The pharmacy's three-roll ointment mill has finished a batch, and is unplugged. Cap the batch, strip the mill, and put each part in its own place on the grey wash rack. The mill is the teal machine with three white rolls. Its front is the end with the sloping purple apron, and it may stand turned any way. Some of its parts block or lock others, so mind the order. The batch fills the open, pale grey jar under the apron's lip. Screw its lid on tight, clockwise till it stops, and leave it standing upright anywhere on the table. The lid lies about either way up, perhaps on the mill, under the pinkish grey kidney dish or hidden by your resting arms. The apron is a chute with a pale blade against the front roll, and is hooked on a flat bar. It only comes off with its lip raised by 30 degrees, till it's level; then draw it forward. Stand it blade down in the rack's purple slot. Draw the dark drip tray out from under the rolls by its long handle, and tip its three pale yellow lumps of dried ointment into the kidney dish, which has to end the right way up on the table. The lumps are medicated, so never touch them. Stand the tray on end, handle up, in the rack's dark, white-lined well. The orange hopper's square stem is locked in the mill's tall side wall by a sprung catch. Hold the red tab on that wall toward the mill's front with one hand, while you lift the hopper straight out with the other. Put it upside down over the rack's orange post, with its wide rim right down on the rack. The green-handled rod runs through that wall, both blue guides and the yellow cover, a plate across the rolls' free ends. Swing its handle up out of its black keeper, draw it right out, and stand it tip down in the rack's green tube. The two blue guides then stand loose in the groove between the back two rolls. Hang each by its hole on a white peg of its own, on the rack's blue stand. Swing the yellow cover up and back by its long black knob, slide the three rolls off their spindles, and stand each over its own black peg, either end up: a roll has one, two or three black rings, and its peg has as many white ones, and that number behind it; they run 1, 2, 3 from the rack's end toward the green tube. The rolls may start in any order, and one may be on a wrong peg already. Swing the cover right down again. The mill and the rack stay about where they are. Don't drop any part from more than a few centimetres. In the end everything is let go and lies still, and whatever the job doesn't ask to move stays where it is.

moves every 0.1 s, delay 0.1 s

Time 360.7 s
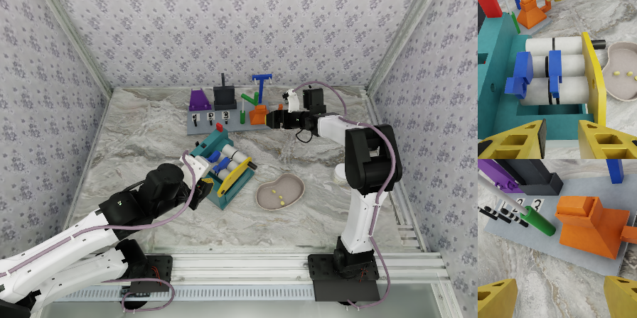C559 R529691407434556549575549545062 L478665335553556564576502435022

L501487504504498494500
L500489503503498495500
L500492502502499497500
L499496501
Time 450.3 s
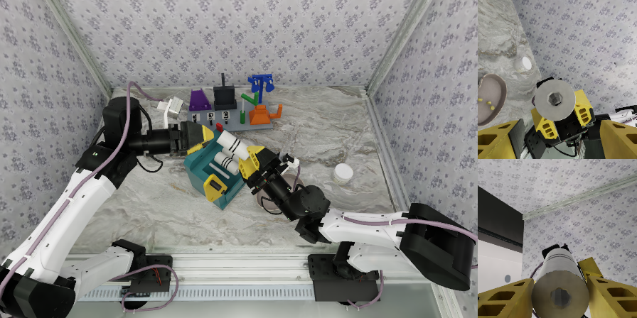C559 R503638339436469571455589498036 L483629343595523522529410467054

R501498500
hold
R500503501
R500503501
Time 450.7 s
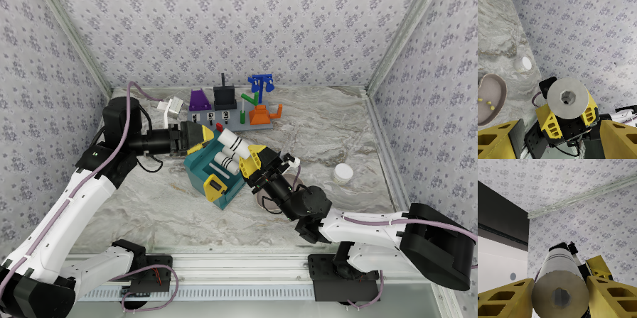C559 R503636339437467570452588499036 L483629343595523522529410467054

R499503501
R499503501
R500503501
R500503501
R499503501
R500503501
R500503501 L503500500
R500503500 L507500501
R500503501 L510501502
R500503501 L511501505
R500503500 L511501508
R500503500 L511502511502498501500
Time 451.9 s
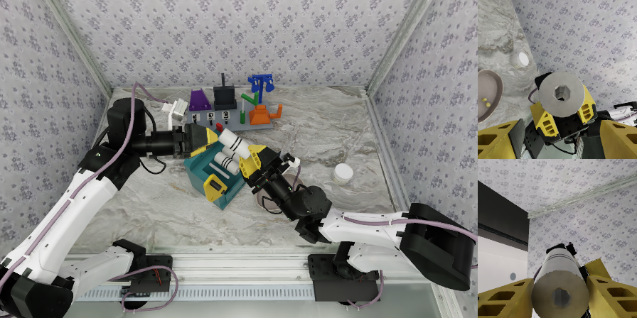C559 R503636339437467570453588499036 L486629341595523520529410467054

R500503501 L512503513502498501500
R499503500 L512502513502497501500
R499503500 L509499512503497500500
R499503500 L508496512503497500500
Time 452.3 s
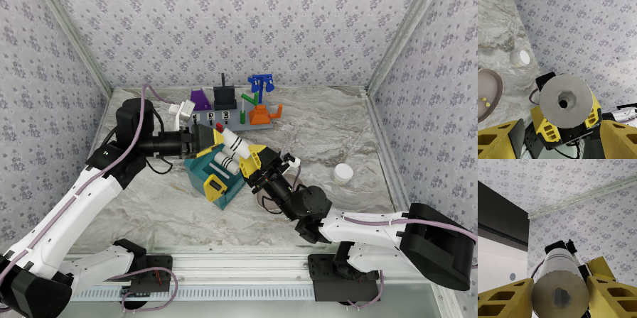C559 R503636339437467570453588499036 L489631341595525519530410468054

R499503500 L508496512503497499500
R499502500 L509497512503498499500
R499502500 L510495512503498499500
L510495512503498499500
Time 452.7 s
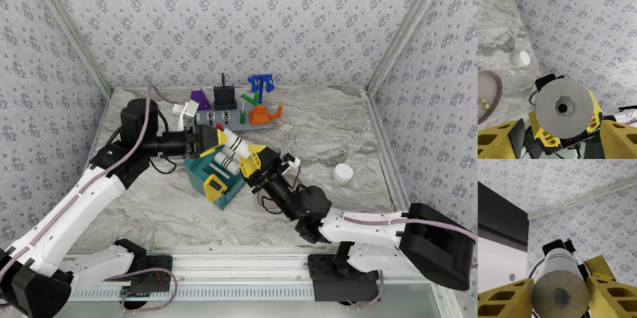C559 R503637339437467571453588499036 L491631342595525519530410468054

L510495512503498499500
L507493511504497499500
L504491511504497499500
L503490510504497499500
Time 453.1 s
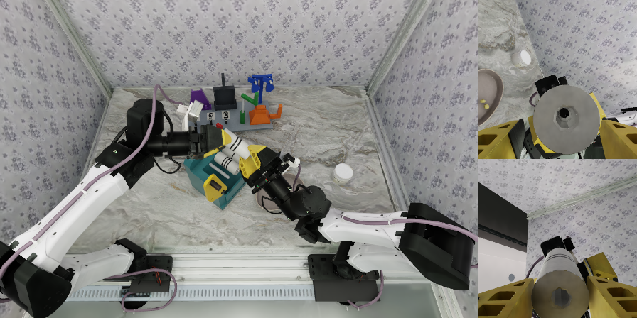C559 R503637339437467571453588499036 L493633342595526519531410469054

L503490510504498498500
L503492509504498499500
L502494508503498499500
L501496505
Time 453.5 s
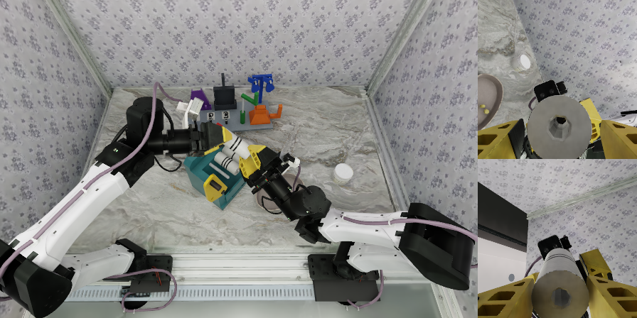C559 R503637339437467571453588499036 L494631344594525521531411467054

L501497503
L501498501
hold
hold
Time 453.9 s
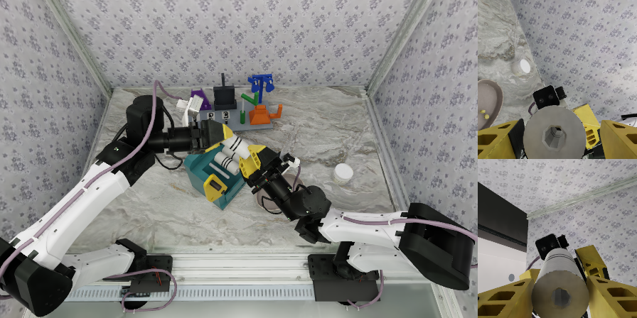C559 R503637339437467571453588499036 L494630345594524522531411466054

hold
hold
L500501500500501500460
L500501500500501500460
R500502500 L500500498500501500465
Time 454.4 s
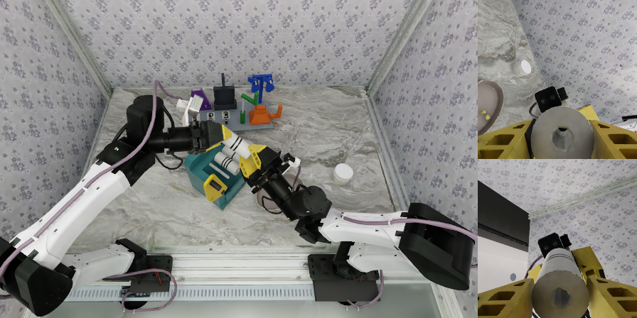C559 R503636339438466571452588500036 L494630345594525523532411466036

R499502500 L500500498500501500465
R499503500 L500500498500501500465
R499502500
R499502500
R499502500
R499502500
R499502500
R499502500
R499502500
R500502500
R499502500
R500502500
R500502500
R500502500
R499502500
R499502500499499499540
R500502500499499499540
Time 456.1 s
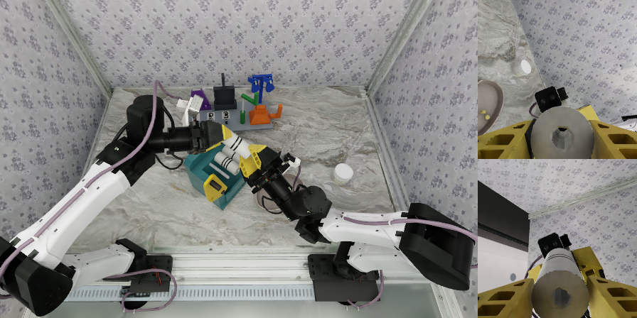C559 R503636339437467571453588500038 L494630345594525523531411466036

R500501500499499499539
R502493498501500503508 L499501502
R504488498502500505500 L499501503
R504488498502500505500 L499501503
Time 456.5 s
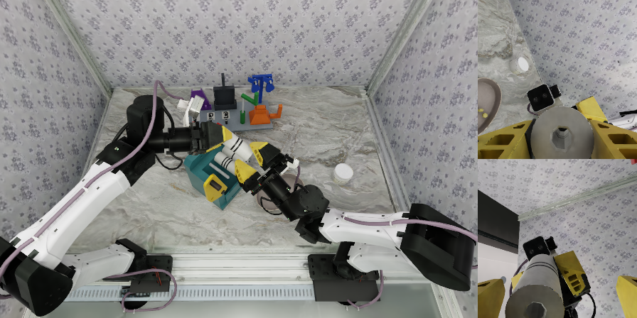C559 R502640339435473571458591496080 L494630344595524520530411465036

R504489499502500505500 L499501503
R503490499502500505500 L499501503
R512497488502500504500 L499501503
R520505478 L499501503
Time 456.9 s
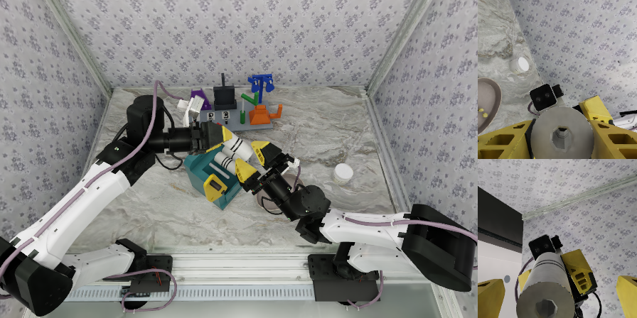C559 R503638339436469571454589498080 L494630344595524521530411465036

R519508481 L499500502
R519510480
R520513481
R519516486499503496500
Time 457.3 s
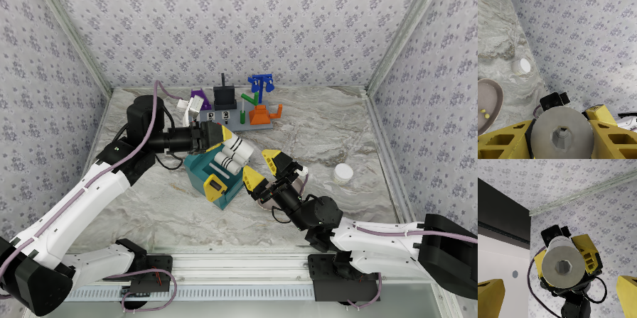C559 R510639331436466569451587497080 L494630345594525522531411466036

R517512497499505494500
R512514510497507490500 L499500515503499504490
R508522516495507485500 L499500530506499508490
R505525517494507484500 L500501534507499509490
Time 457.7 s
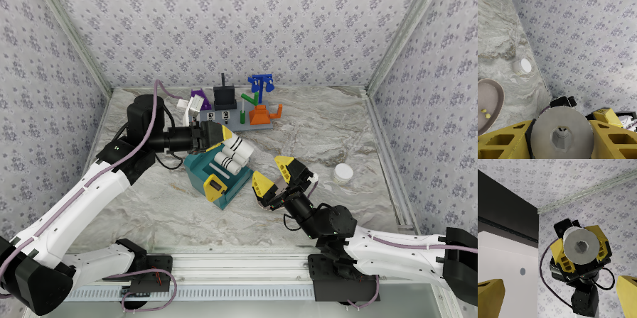C559 R516637329439464570449586500080 L495629347594526522533413464036

R505525519493506482500 L497508540508498512490
R506523520493505481500 L495513541509498515490
R509519522493506481500 L495512543510499516490
R510517523492505481500 L493515545510499517490
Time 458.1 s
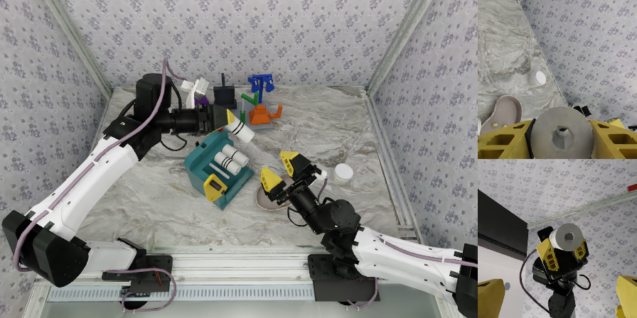C559 R521640335442474577459591499080 L496629360590534527543421457036

R510519524491505480500 L490518545510499518490
R510521524490505479500 L489520543509499517490
R511521523490504479500 L488523543509499518490
R512520523490504479500 L486526542509499518490
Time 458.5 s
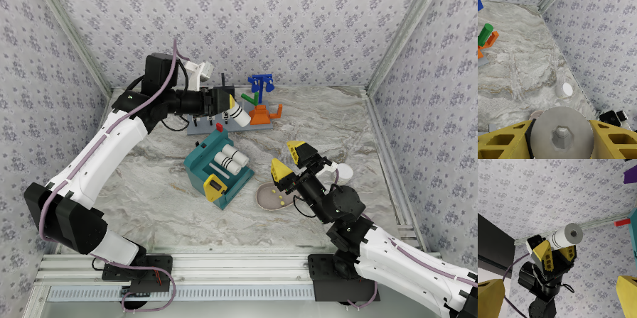C559 R526642342445486583469595496080 L495631373584543532554432450036

R514518522491504480500 L486526540509500518490
R514517522491504480500 L484529540509499518490
R514517523491505480500 L483531541509499518490
R514517523491505480500 L483531539509499518490
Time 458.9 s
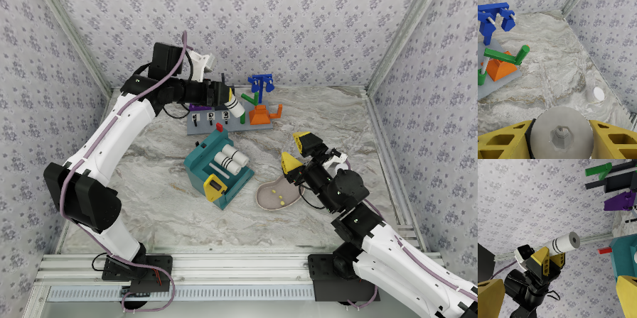C559 R534644350452500588483598491080 L492637386575553538565448444036

R515517523490505480500 L481533539509499518490
R517518524490505480500 L480535538509499518490
R517517523490505481500 L479535536509499517490
R518514523491505481500 L477537536510499517490
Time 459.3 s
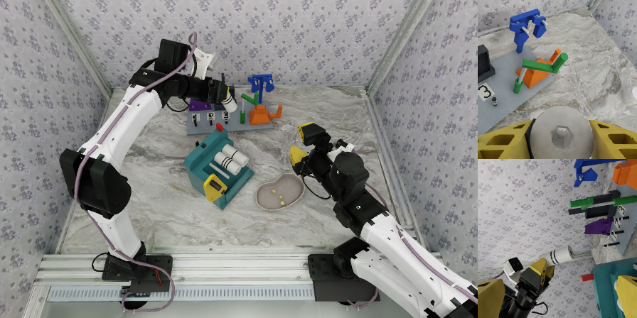C559 R539647357459513590496599483080 L488644396567560544572463441036

R519514523491505481500 L476538536511500517490
R520514523491506481500 L476536537512500517490
R521515523491506481500 L475537538513500516490
R521514523491507481500 L473539537513501516490
